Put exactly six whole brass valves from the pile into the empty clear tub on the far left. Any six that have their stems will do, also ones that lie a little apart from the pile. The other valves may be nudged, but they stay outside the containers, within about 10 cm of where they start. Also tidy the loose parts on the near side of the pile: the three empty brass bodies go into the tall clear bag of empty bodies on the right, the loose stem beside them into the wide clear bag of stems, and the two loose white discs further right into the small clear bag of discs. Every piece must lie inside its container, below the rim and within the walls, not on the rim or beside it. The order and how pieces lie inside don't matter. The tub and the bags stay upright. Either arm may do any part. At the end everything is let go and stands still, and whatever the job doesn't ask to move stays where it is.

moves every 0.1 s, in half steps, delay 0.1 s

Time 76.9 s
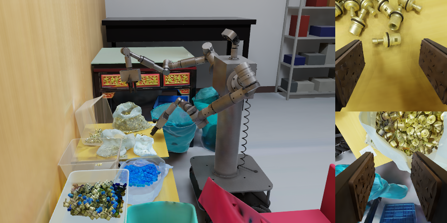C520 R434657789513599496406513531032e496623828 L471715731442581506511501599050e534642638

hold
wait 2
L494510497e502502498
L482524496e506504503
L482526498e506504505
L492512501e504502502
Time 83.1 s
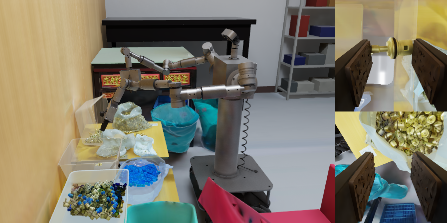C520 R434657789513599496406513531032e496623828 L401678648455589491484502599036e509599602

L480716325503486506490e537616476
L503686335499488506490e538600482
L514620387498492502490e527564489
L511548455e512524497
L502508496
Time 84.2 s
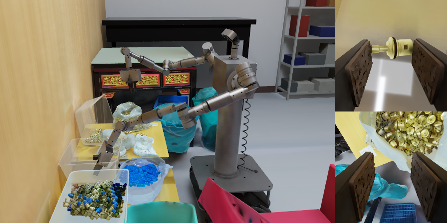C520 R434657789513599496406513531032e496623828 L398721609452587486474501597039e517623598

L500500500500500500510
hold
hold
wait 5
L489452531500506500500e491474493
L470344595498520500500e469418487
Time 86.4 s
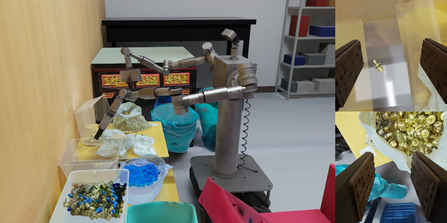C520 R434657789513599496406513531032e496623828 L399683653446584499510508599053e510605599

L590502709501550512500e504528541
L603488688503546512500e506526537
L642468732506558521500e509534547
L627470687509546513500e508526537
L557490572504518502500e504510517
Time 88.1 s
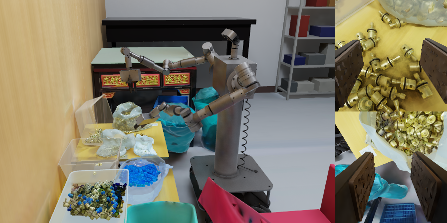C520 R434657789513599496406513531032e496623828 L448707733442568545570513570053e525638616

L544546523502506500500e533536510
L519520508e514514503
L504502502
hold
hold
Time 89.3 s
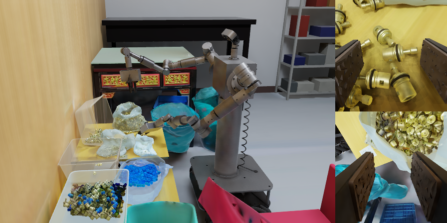C520 R434657789513599496406513531032e496623828 L452719737441562551572513568053e535649619

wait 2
L503502508
L506502517
L505500513
L497504508
L491510507
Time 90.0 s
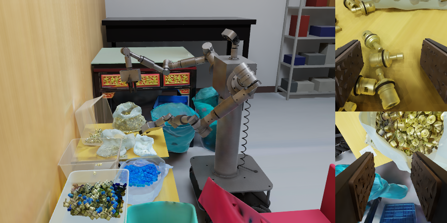C520 R434657789513599496406513531032e496623828 L454719741441562552573513567053e535649621

L491510509
L493508511
L495506510
L493506507
L493506507
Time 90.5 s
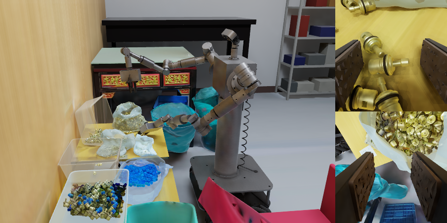C520 R434657789513599496406513531032e496623828 L451722743441561552573513568053e536648625

L495504506
L498504504500500500460
L500502502500500500460
L500500500500500500465
L500500498500500500465
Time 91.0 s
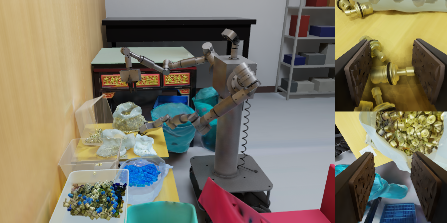C520 R434657789513599496406513531032e496623828 L450722744441561553573512567036e536648627

L500500498500500500465
L507492493
L513486487
L516484486
L507492489
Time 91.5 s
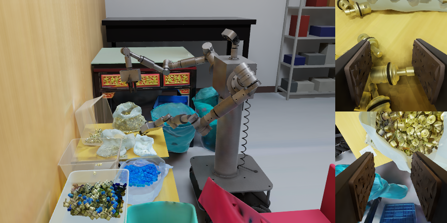C520 R434657789513599496406513531032e496623828 L453720743441561553573512567036e536648625

L502498496
hold
hold
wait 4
L488492495e492492497
L462466478498494498490e473474489
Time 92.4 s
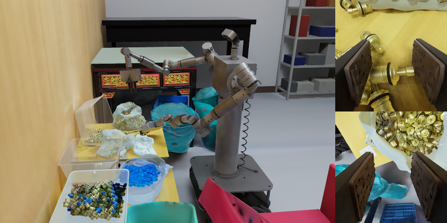C520 R434657789513599496406513531032e496623828 L453720742441561553573512567036e534647622

L434432461496488498490e452452481
L419404451494488497490e438430475
L417386445492488497490e433416471
L430382444492488495490e439410469
L450388456495492493490e448412474
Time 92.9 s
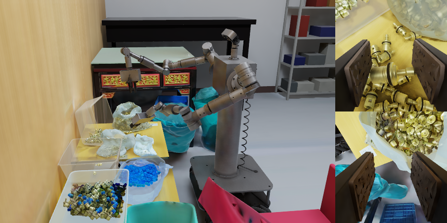C520 R434657789513599496406513531032e496623828 L436699730439566543566513574036e522633617

L467406468496494496490e462426478
L482440480496496498490e479454488
L491474491e492480495
L498496500
hold
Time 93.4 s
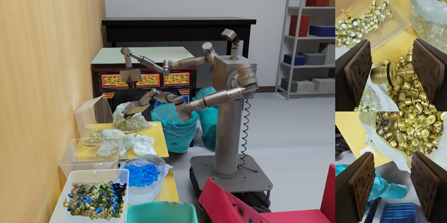C520 R434657789513599496406513531032e496623828 L429682723439569538563514576036e514619612

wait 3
L486502478498496498490e499496492
L450510420493484493490e494486477
L413514350489472487490e488472461
L395510294488462483490e486460446
L400498268488458479490e488452440
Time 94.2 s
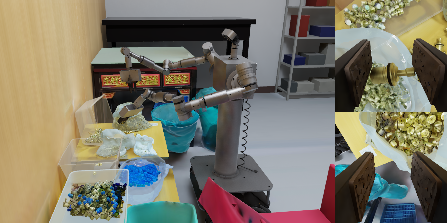C520 R434657789513599496406513531032e496623828 L418685702440576526553514584036e513616607

L416488270492458477490e490450443
L439478294496462481490e494454447
L461476337499470486490e499462456
L480482401501482490490e499478472
L494492465500494496490e499492490
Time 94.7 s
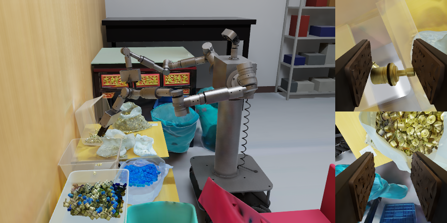C520 R434657789513599496406513531032e496623828 L400681648450586502524512596036e511605593

hold
hold
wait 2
L498524482502496498490e502510498
L497586433507486491490e511536495
L503652380512476485490e519564492
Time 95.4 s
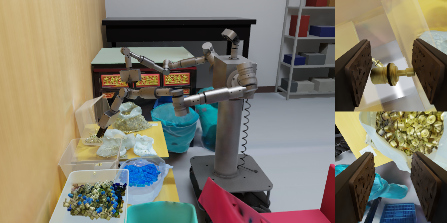C520 R434657789513599496406513531032e496623828 L399684644451587503522509597036e512606592

L518680351512470485490e528578487
L526664350509470489490e529570489
L527610398505480492490e521546492
L512544459500492498490e509520495
L502508496
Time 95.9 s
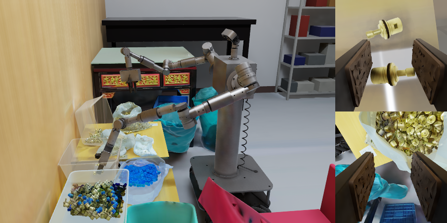C520 R434657789513599496406513531032e496623828 L404720610460592499500501600036e517620590

hold
hold
hold
hold
L500500500500500500514
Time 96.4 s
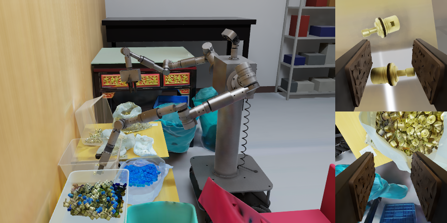C520 R434657789513599496406513531032e496623828 L404720611460592499500501600036e517621590

L500500500500500500510
L500500498500500500505
hold
hold
hold
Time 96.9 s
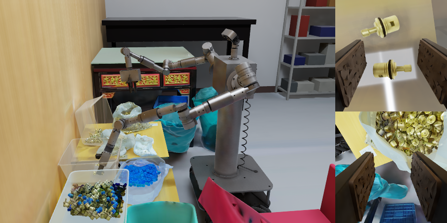C520 R434657789513599496406513531032e496623828 L404720611460592499500501600047e517619591

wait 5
L488452533502504498500e487476509
L475346604503510494500e465422524
L478266647501514494500e456380536
L491300618500512496500e469396527
L497408550e488452515
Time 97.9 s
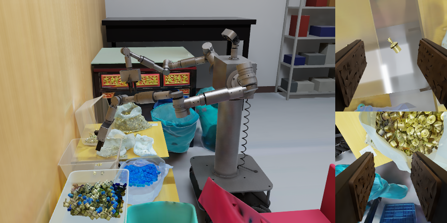C520 R434657789513599496406513531032e496623828 L401689634464593504508499600047e511606595

L499482508
hold
hold
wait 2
L523504553500506498500e499502512
L584508674501522490500e495502546
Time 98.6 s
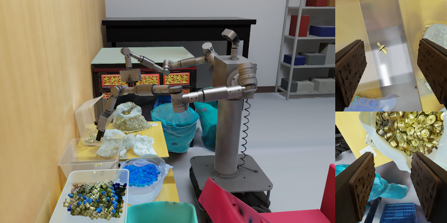C520 R434657789513599496406513531032e496623828 L401682638464593504509499600047e510601598

L663508781500540482500e493504582
L613502685499528490500e496502558
L634498673497530492500e500502560
L690494701493538489500e502502577
L662496660495534491500e503502565
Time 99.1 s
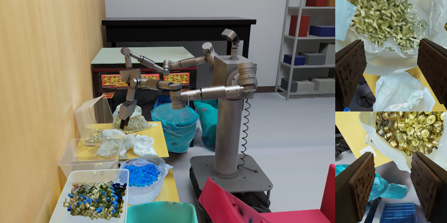C520 R434657789513599496406513531032e496623828 L437683691477597510536499593047e509601610

L564496559496512498500e501500526
L509498507
hold
hold
hold
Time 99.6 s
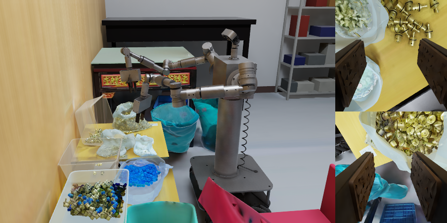C520 R434657789513599496406513531032e496623828 L452682706481598511546499589047e510604620

hold
L508542515500502500500e508528515
L535634548498510500500e529588551
L569696570496514498500e554624578
L576660558498512496500e554602564
L545572531500508496500e527546527
L512514505
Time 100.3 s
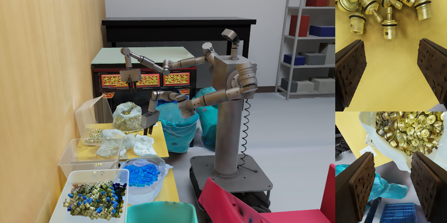C520 R434657789513599496406513531032e496623828 L464714718483598511554500584047e518622631

hold
hold
hold
L500512502e505506507
L500532502e513518511
L500536500e513520511
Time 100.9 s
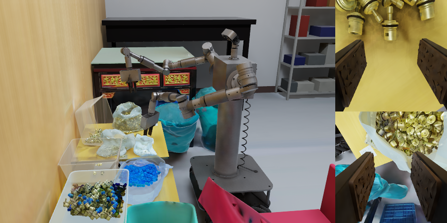C520 R434657789513599496406513531032e496623828 L463716718483598511553500585047e519623632

L504520500e508510505
L502504500
hold
hold
hold
L500502502500500500486
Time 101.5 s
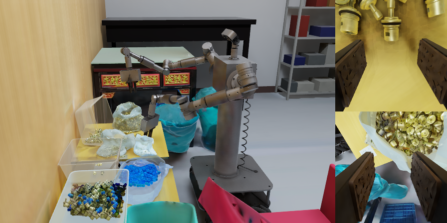C520 R434657789513599496406513531032e496623828 L463720718483598511553500585047e521625633

L500506502500500500486
L500512502500500500495
L498516502
L498516502
L498514502
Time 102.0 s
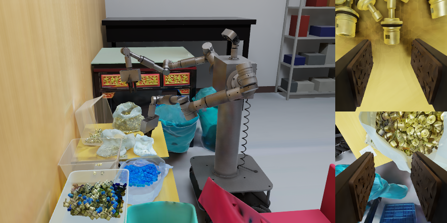C520 R434657789513599496406513531032e496623828 L462722718483598511553500585035e521626634

L498512502
L500508502
L500508502
L498510502
L498504502
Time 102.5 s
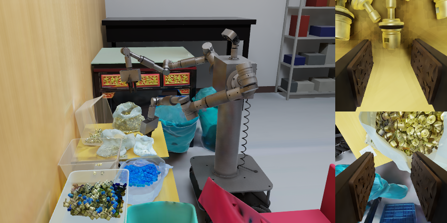C520 R434657789513599496406513531032e496623828 L462724718483598511554500584034e522627636

L500502502500498500466
L500502500500498500466
L500500500500500502486
L502502498500500500488
L500500498500500500488
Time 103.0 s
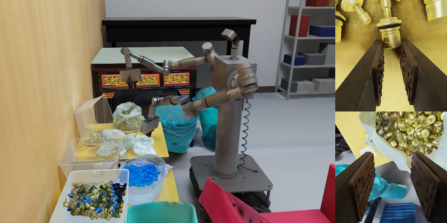C520 R434657789513599496406513531032e496623828 L463724720482598511554500584014e523627637

L500502500500500500488
L502490498
L504478496
L505474494
L502484498
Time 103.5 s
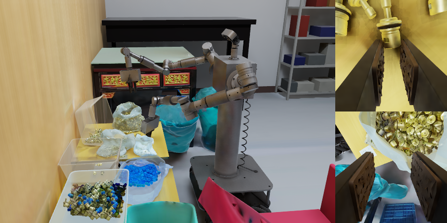C520 R434657789513599496406513531032e496623828 L464723718483598511554500584014e522626635

L498496500
hold
hold
L481464488500496500490e484480484
L444390460504490502490e455434447
L426334438505488507490e441398415
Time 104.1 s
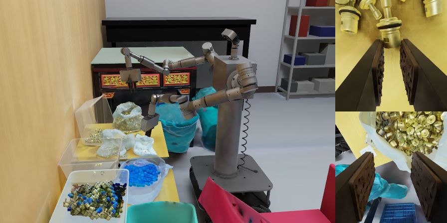C520 R434657789513599496406513531032e496623828 L461715716483598511552499585014e519623632

L447358448504490504490e457412431
L474432475e483458470
L493486493
hold
hold
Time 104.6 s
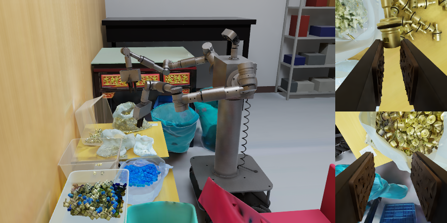C520 R434657789513599496406513531032e496623828 L451693707480597512546499589014e511608619

hold
L463496474502494504490e498496486
L370482396505480511490e491486453
L284460300508464519490e488474420
L356470358505474513490e494482445
L363460333504472517490e496478443
L331442271506466523490e498472423
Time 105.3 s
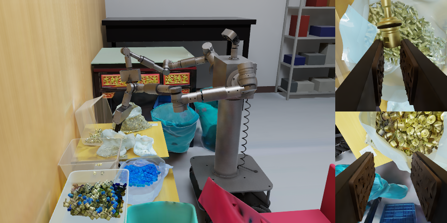C520 R434657789513599496406513531032e496623828 L417687676467594511528499596014e510604607

L369446295502472518490e500478440
L449476410501488508490e501490474
L495498493
hold
hold
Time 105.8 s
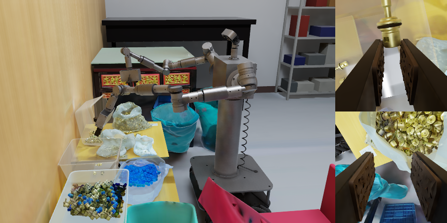C520 R434657789513599496406513531032e496623828 L396679644456590506512499599014e510602597

hold
L497526488e502514500
L489590455502494504490e510548497
L493656419501490506490e523584492
L507690396499490506490e533602491
L523682394498492504490e537596492
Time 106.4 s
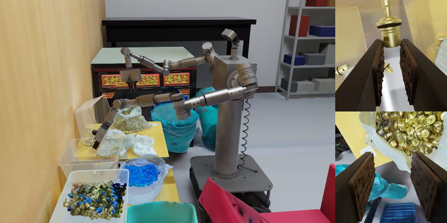C520 R434657789513599496406513531032e496623828 L394700632452588505508499600014e512611596

L526620430498496502490e527562495
L515552471e512526497
L502508498
hold
hold
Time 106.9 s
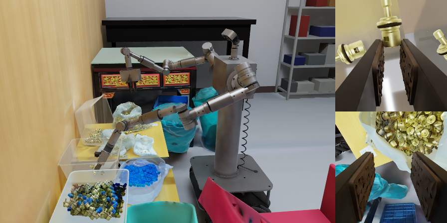C520 R434657789513599496406513531032e496623828 L398722620451587502505501600014e517624595

hold
hold
L500500500500500500520
L500500500500500500520
L500500500500500500510
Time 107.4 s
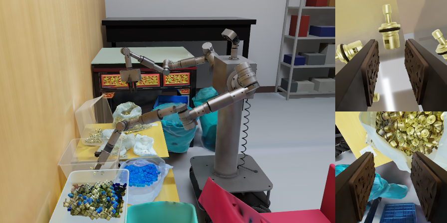C520 R434657789513599496406513531032e496623828 L398722620451587502506501600028e517624595

hold
hold
hold
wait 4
L495478513e494488501
L487422551500506498500e481458506
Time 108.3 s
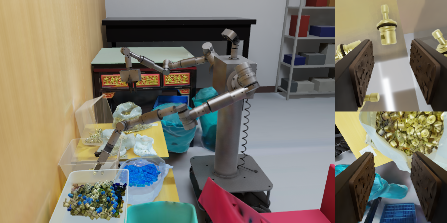C520 R434657789513599496406513531032e496623828 L398721620451587502505501600033e517622595

L485360587499512494500e469428509
L491328604497514494500e466410515
L500338591496512496500e473414511
L504390559498508498500e485442506
L504456523e494478501
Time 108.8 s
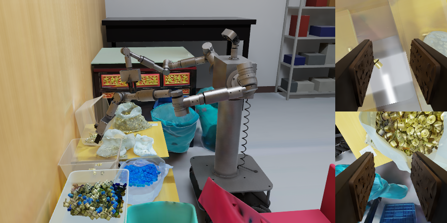C520 R434657789513599496406513531032e496623828 L397686644456589506516501599033e511606598

L502492502
hold
hold
hold
L526504559496510496500e497502524
L602512698487534489500e494506576
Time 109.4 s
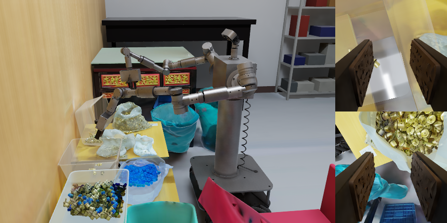C520 R434657789513599496406513531032e496623828 L398683645457590505517502599033e510604600

L697514825479560486500e498508629
L637504710487540493500e501506585
L658496694485542494500e510504596
L714492718474552497500e519504621
L643494646488534499500e516502578
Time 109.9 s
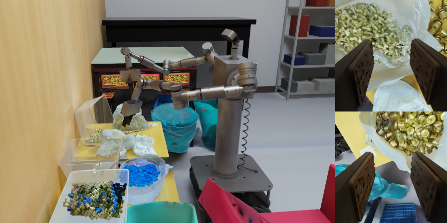C520 R434657789513599496406513531032e496623828 L439685705467594505555515582033e510605621

L577494567494518501500e510502539
L534494524494508501500e504500519
L515500512
L502500502
L500500500
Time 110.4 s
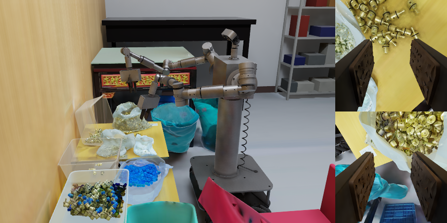C520 R434657789513599496406513531032e496623828 L457684722469595505566518573033e513606633

hold
hold
L498538486e503528488
L497620455e518586464
L507680430e534624447
L521656438e535604453
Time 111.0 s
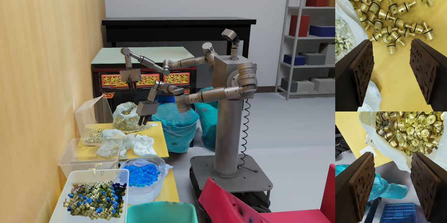C520 R434657789513599496406513531032e496623828 L455699715467594505566519573033e515614629

L515570473e518546480
L505516494
hold
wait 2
L500508504498498498500e503502512
L495524508495490493500e511500543
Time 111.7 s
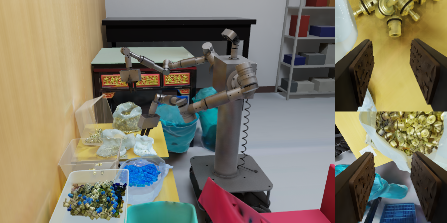C520 R434657789513599496406513531032e496623828 L457714709469595504566519573033e519626626

L495530510493486491500e517498564
L499522510495490493500e515498552
L503508508e508498523
L504502504
L500500500
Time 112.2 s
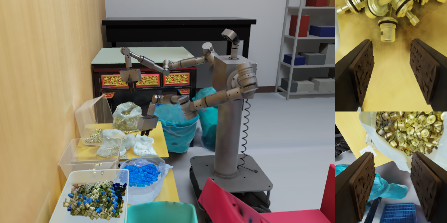C520 R434657789513599496406513531032e496623828 L457719711473596498561518577033e522626636

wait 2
L498502496
L497506490
L497512494
L496516498
L496516500
L496514500
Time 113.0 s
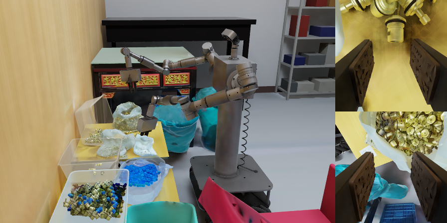C520 R434657789513599496406513531032e496623828 L455721710473596498561519577033e522627636

L498512502
L498508502
L498508500
L498508500
hold
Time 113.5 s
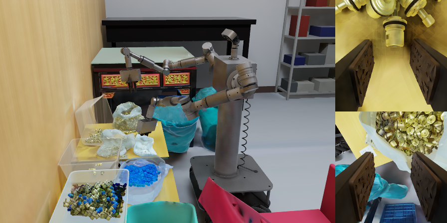C520 R434657789513599496406513531032e496623828 L454723710473596498561519577033e523628638

L500502500500500500467
L500502500502498500467
L500502498500500500486
L502500500500500500488
L502500500500500500488
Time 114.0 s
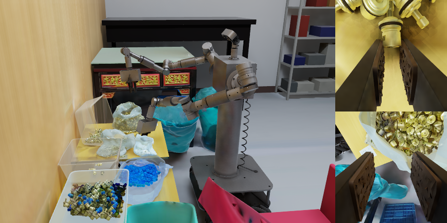C520 R434657789513599496406513531032e496623828 L455724711473596499561518577013e524628638

L500500500500500500488
L504490500
L508478501
L506472499
L502482498
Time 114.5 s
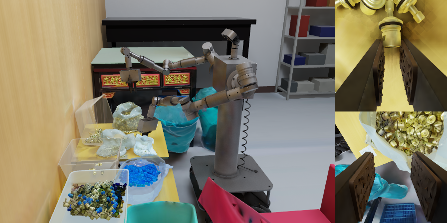C520 R434657789513599496406513531032e496623828 L457722711473596499561518577013e523627637

L500496500
hold
hold
L496462502e487478491
L492378503e459430473
L498320504e444394460
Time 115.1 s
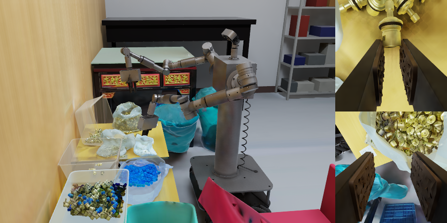C520 R434657789513599496406513531032e496623828 L457714711474597498561518577013e520624634

L500348496e457408465
L497432494e482458482
L496486498
hold
hold
